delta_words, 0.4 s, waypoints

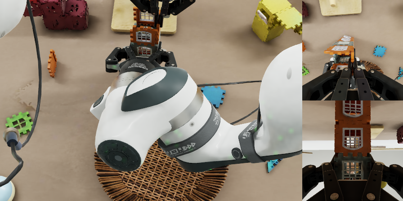R -12 754 575, 10 41 91, -99 0 11, 54. L 14 670 574, -3 100 0, 99 3 -12, 6. Camera 867, 0 86 51, 100 0 0

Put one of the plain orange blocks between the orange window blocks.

R right 0 tipaway 0 close 40 L left 1 down 1 tipright 1 close 6
